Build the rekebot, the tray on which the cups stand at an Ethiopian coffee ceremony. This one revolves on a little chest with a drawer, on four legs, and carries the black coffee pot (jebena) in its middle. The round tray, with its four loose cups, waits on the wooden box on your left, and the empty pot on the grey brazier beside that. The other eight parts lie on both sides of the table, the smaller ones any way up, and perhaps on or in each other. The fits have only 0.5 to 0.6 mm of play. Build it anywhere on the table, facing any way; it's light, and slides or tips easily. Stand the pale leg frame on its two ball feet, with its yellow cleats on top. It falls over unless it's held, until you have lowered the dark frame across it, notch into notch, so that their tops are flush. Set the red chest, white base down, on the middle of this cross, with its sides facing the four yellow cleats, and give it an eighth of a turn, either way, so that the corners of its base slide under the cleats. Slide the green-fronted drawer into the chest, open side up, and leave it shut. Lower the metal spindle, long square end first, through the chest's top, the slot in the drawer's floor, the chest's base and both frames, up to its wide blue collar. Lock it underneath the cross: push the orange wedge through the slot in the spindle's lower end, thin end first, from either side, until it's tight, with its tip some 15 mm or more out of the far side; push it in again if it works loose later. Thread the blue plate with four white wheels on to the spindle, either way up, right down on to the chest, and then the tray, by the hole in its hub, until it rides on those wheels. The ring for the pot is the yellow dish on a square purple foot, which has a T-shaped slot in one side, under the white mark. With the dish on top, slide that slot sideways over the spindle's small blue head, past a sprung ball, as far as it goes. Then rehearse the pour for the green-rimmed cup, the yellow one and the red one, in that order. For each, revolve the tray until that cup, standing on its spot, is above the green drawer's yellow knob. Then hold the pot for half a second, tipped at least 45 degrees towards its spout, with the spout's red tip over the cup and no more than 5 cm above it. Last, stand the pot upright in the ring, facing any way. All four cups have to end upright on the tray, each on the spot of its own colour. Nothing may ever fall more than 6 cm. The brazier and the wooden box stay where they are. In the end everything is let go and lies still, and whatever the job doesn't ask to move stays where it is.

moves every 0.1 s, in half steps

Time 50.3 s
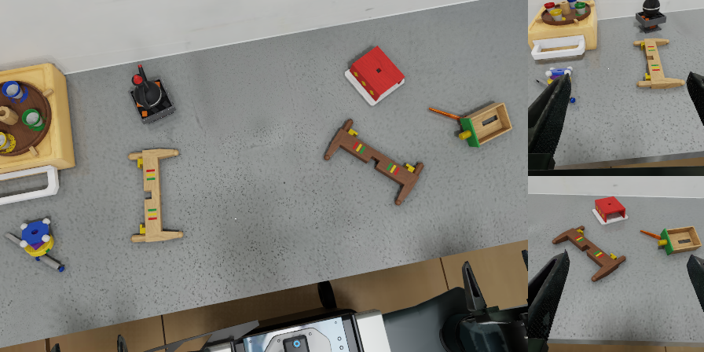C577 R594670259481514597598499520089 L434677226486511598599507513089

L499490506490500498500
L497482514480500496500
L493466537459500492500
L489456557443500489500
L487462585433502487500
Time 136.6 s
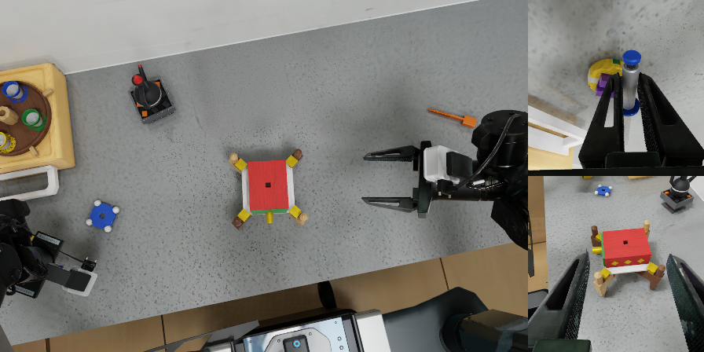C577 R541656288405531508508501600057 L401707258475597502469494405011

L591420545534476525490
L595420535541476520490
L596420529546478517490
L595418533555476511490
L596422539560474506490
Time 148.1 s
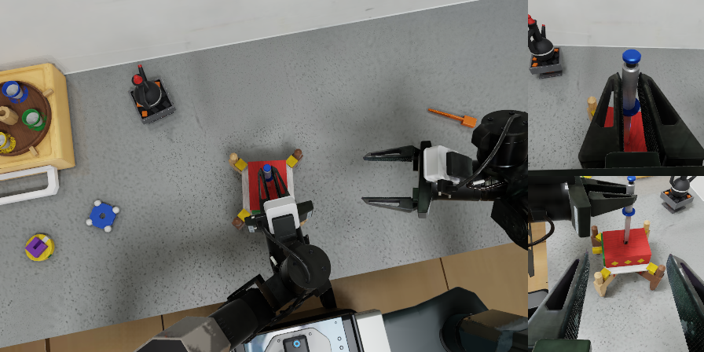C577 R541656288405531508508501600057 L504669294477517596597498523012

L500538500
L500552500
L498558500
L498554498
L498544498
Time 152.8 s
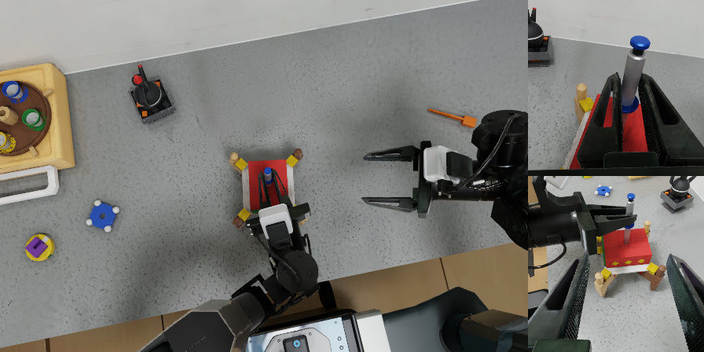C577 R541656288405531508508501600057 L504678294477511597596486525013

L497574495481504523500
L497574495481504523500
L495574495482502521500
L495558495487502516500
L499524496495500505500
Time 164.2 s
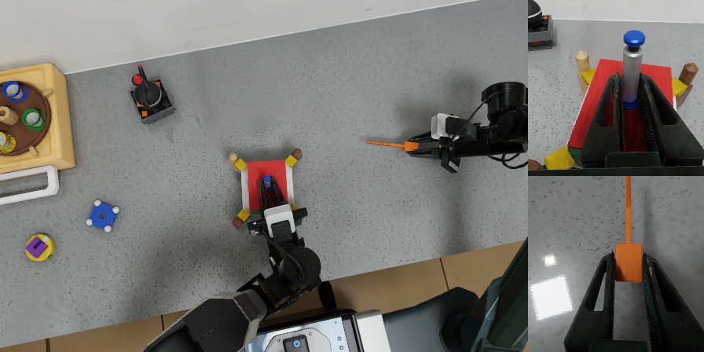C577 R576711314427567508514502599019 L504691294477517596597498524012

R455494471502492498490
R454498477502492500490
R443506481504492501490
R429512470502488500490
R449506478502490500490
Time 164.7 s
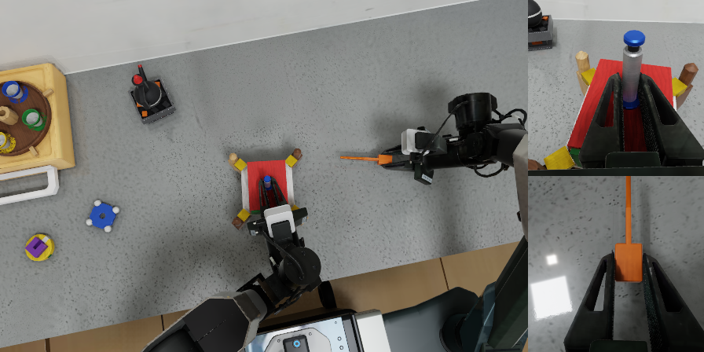C577 R563712308426567504507502600019 L504691294477517596597498524012

R451506478502492500490
R443508477502494500490
R429510468502488502490
R448506475502490502490
R450504474502492502490
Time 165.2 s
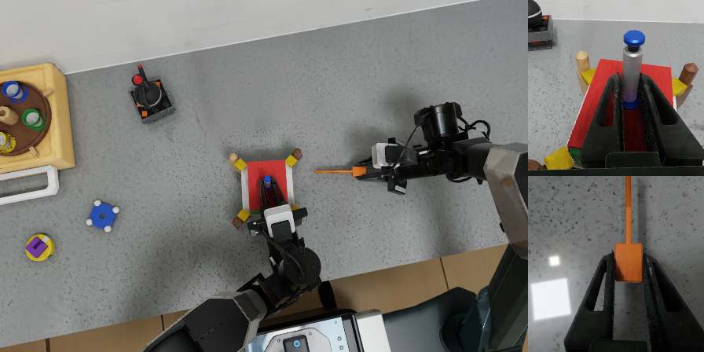C577 R551715303425566500502501600019 L504691294477517596597498524012

R447504469502492502490
R442504464502490502490
R453502470502492502490
R462502476502494502490
R469502482
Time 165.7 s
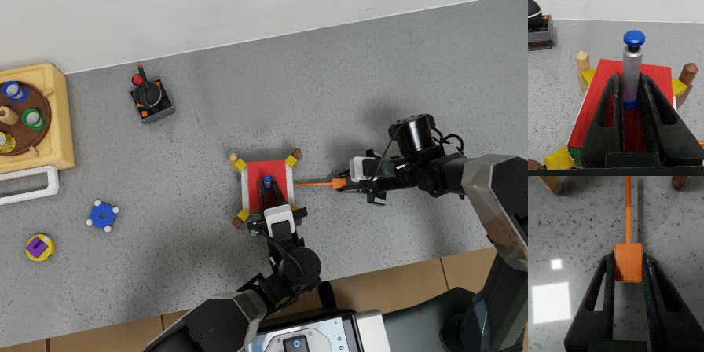C577 R540716296424565497497501600019 L504691294477517596597498524012

R473502484
R476500489
R481500492502496500490
R483500493
R487500495
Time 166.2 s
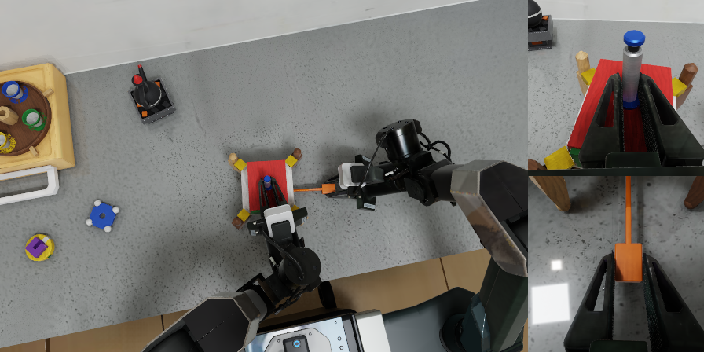C577 R535716294424565496495500600019 L504691294477517596597498524012

R487500495
R487502495500500500490
R489502496
R494500499
hold
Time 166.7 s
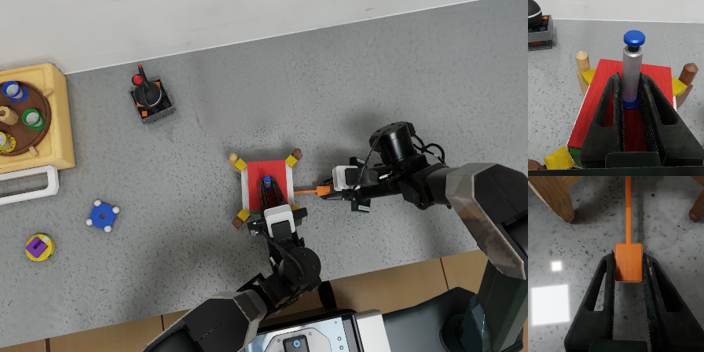C577 R533716293424564496495500600019 L504691294477517596597498524012

hold
hold
R497496504
R493492507
R486490507
R480492506
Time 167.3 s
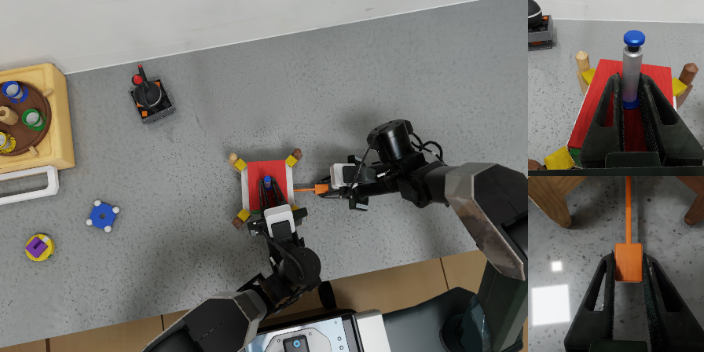C577 R532715294424565496496500600019 L504691294477517596597498524012

R479494502
R482496500
R485498501
R485498501
R484500501
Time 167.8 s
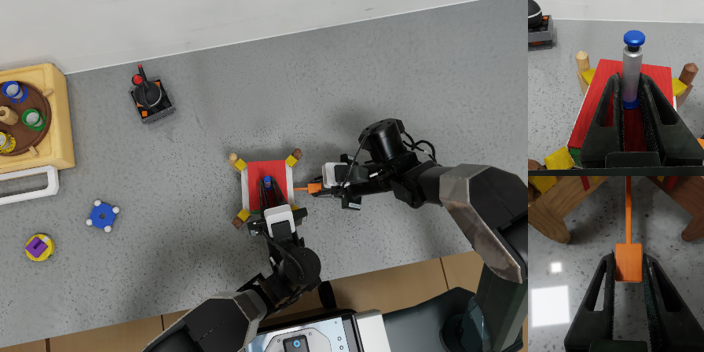C577 R528714294424565497496500600019 L504691294476517596597498524012

R488500500
R488498500
R488498500
R490498500
R492498500 L504500499
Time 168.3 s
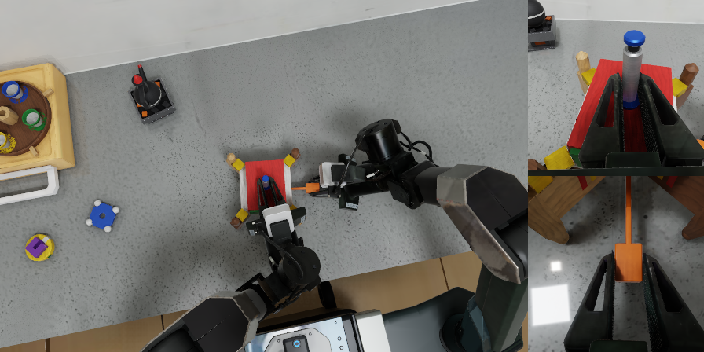C577 R527714294425566497497500600019 L503691294475517595597498525011

R492498500 L504500499
R492498500
R494498501
R494498499
R496498499
R496498499
R496498499 L504500499
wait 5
R506496499
R515494499500498502490
R527496499
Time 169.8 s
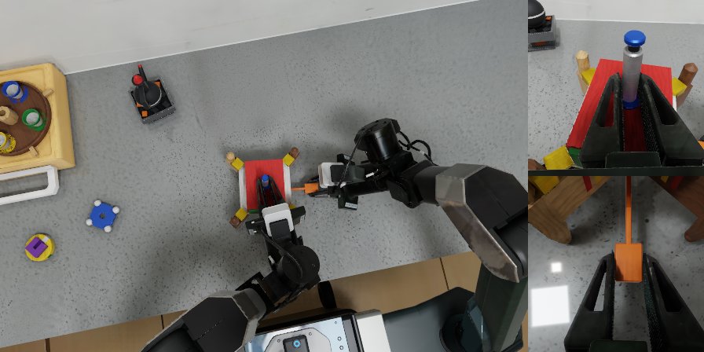C577 R527714294424564496494500600019 L504691294476517596597498525011

R538500503
R534504505 L496500501
R534506505498506498490 L491500502
R534506505 L491502502
R536506505 L493500503
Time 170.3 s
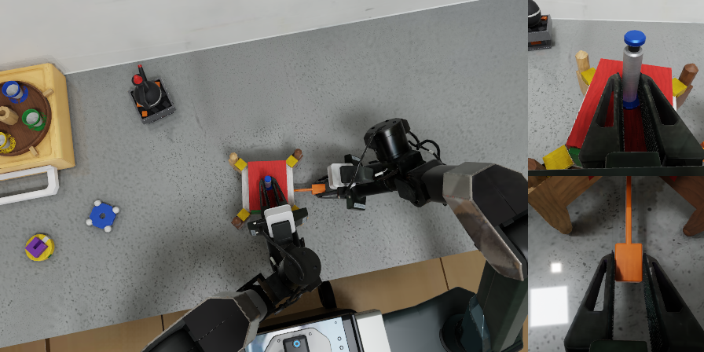C577 R531714294423563495494500600019 L504691294477517596597498524011

R529506506 L493500503
R524508503 L496500501
R522510502496504497490
R514508503
R505508505499504496490
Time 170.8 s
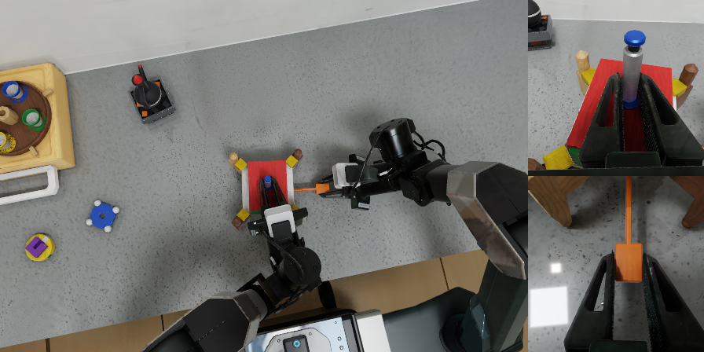C577 R532714294423563495494500600019 L504691294477517596597498524011

R504506503
R507504504
R512506502
R513506505499504496490
R514506503497504495490
R514506503497504495490
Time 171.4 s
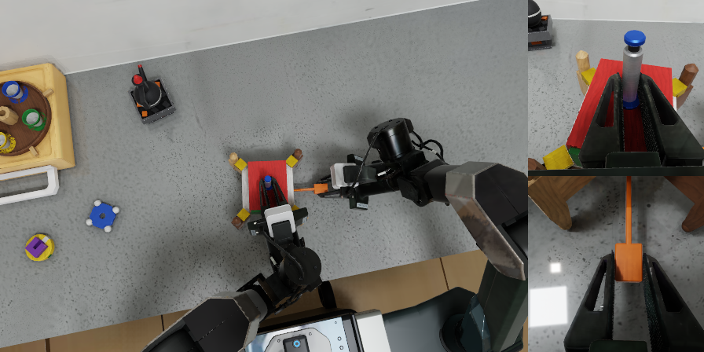C577 R532714294423563495493500600019 L504691294477517596597498524011

R509504504
R507502504
R505500503
hold
hold
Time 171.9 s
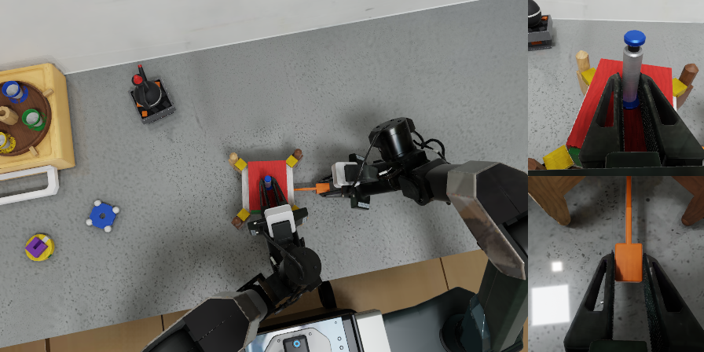C577 R533715294423564496495501600019 L504691294477517596597498524011

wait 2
R496500499
R493502496
R484500497
R480500496
R485500495
R485500495
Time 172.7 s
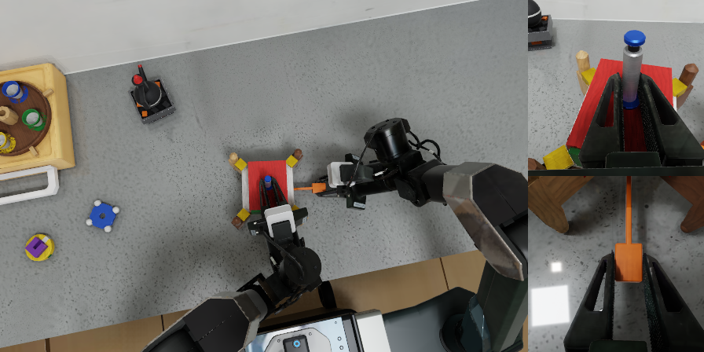C577 R531714294424564496495500600019 L504691294477517596597498524011

R484500497
R484500497
R484500497
R484500497
R486500497
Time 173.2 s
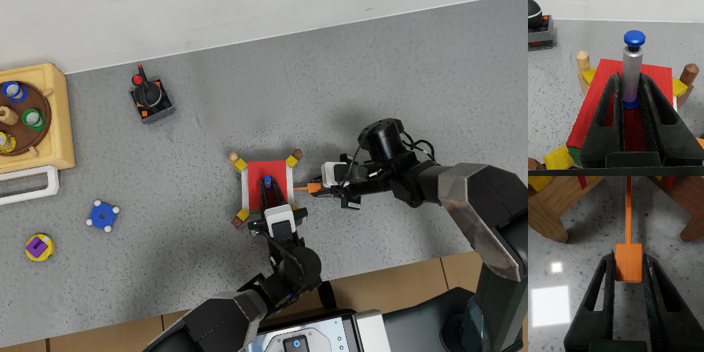C577 R528714294424565496496501600019 L504691294476517596597498524011

R487498495
R489498496
R491498496
R491498496
R491498496
R491498496
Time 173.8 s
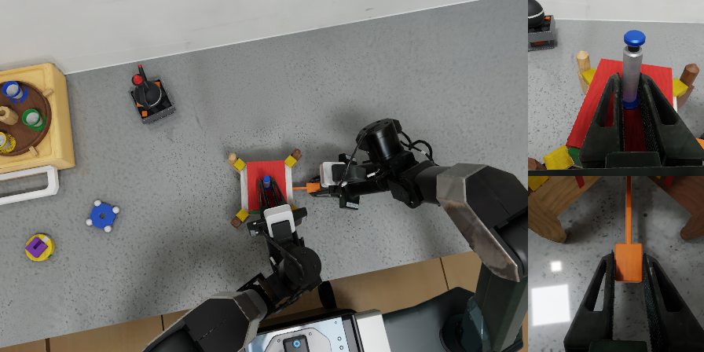C577 R528715294425566497496500600019 L504691294476517596597498525011

R493498496
R495498497
R495498497
R495498497
R496498497
R497498495
R497498495
R498498498
hold
R507498497
R515496497
R527498499
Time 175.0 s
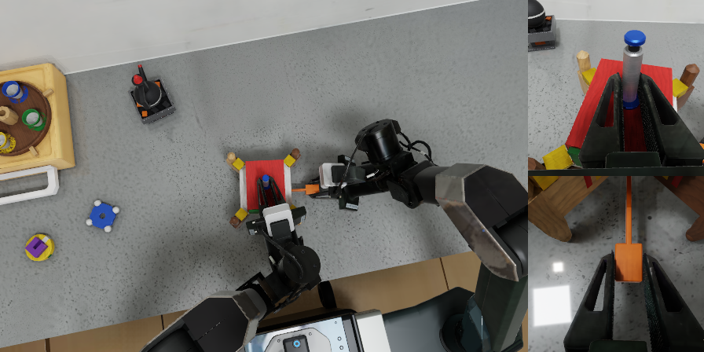C577 R527715293424564495494501600019 L504691294475517595597498525011

R538502505
R534504513502506498490
R538508516501508496490
R538508516501508496490
R538508516501508494490
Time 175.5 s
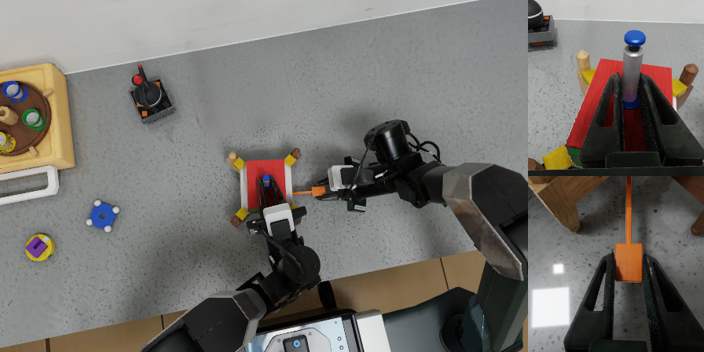C577 R531714293422563494492501600019 L504691294476517596597498525011

R534508513501508494490
R528510512499508496490
R524512511499506496490
R516512513499506494490
R507510514501506494490
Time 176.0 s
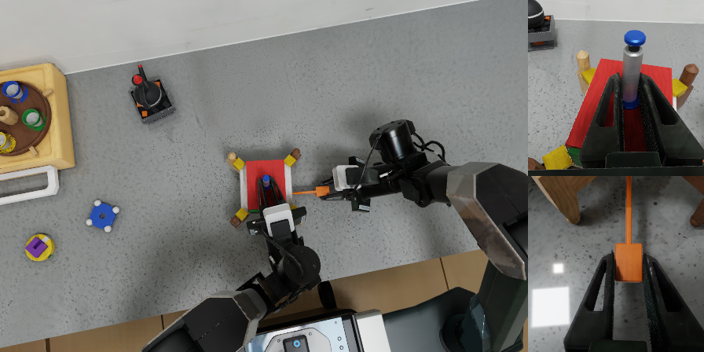C577 R532714293422562494492500600019 L504691294476517596597498525011

R507508514501506494490
R510508510501506494490
R514508511499508494490
R516508511499508494490
R516508511501506494490
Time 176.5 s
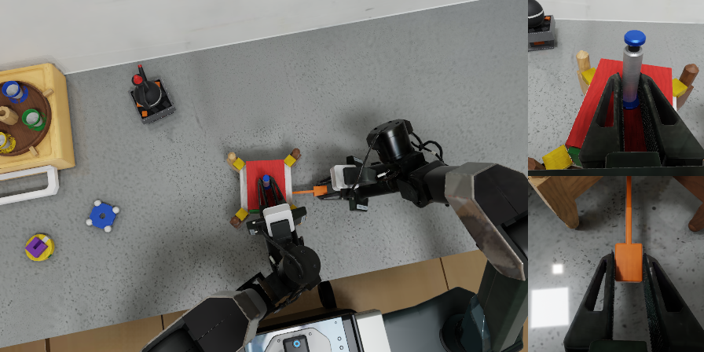C577 R531714293422563494492500600019 L504691294476517596597498525011

R518510512501506494490
R513506509
R509504506
R505502503
R504502501
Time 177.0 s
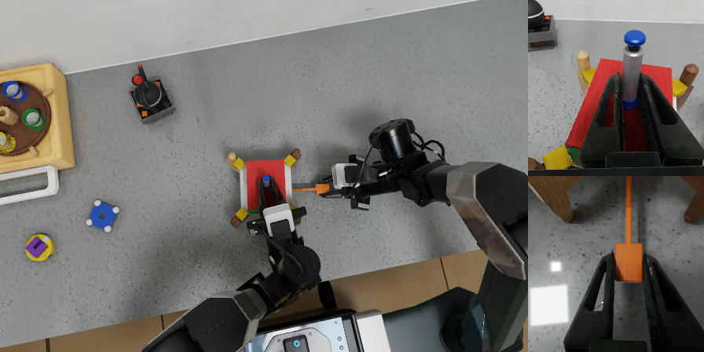C577 R533715294423564496494500600019 L504691294476517596597498525011

hold
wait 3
R496500501
R489500502
R482498500
R478498500
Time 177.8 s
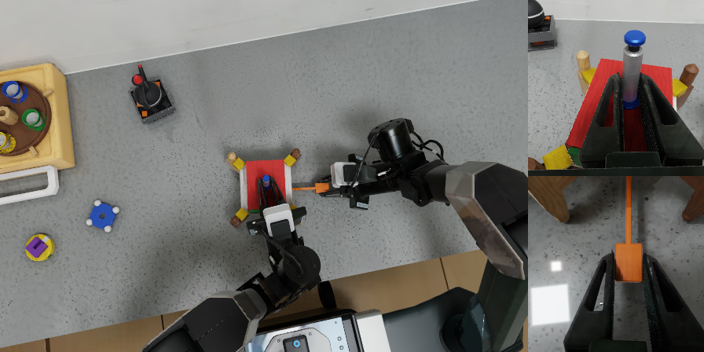C577 R532715294424565496496500600019 L504691294476517596597498525011

R482498498
R482498498
R482498500
R482496498
R484498499
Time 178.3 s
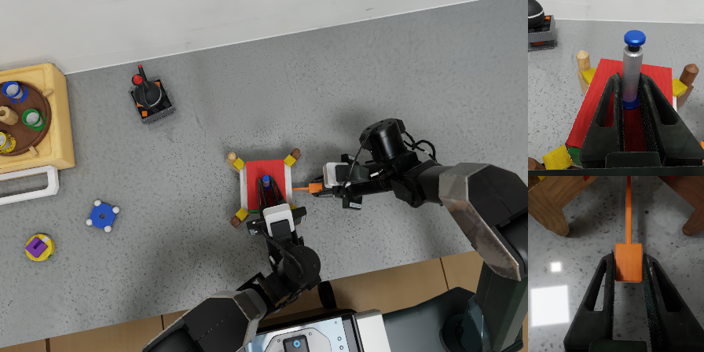C577 R529715294424565496495500600019 L504691294476517596597498525011

R482498498
R486500499
R488500500
R486500499
R488498498
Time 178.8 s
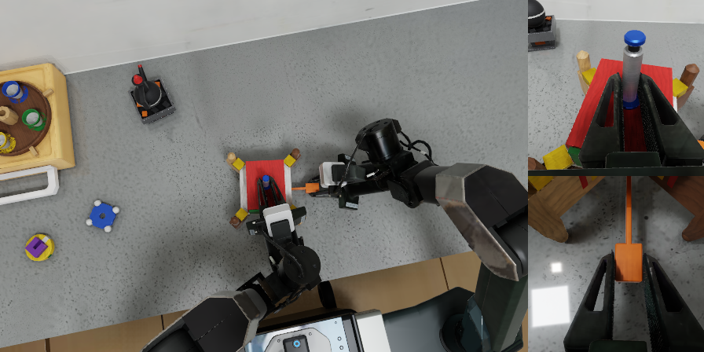C577 R527715294424565496496501600019 L503691294475517595597499525011

R488498498
R490498498
R490498498
R490498498
R490498498
R490498498
R490498498
R490498498
R490498498
R490498498
R490498498
R490498498
R500496498
R510494500
R530496502
R542498502
